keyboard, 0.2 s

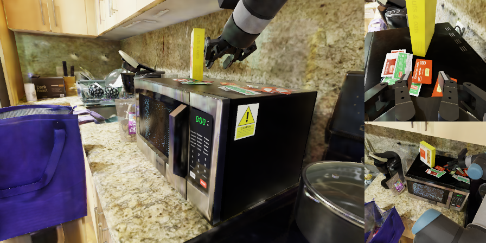R 102 -2 590, -23 57 79, 96 0 28, 44. Camera 349, 1 28 96, 100 -3 0

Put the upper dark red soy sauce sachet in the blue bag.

> a6 f17 w16 e2
